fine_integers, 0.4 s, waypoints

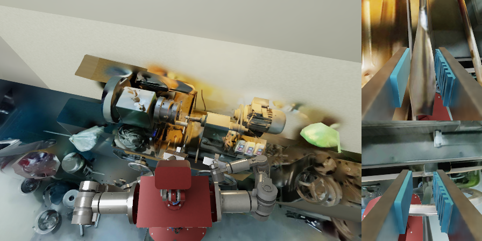R 309 -270 80, 35 -21 -91, -34 -94 9, 20. L 393 -35 47, 54 -33 -78, -33 -93 17, 24. Camera -92 -20 1406, 48 -1 -88, -1 -100 0
30931,-26967,7961,28902,-4785,5886,1975,39333,-3508,4680,27038,-3891,8910,2401

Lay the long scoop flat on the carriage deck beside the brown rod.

30919,-26951,7951,28910,-4802,5915,1938,38762,-11347,4245,25313,-2497,7483,1767
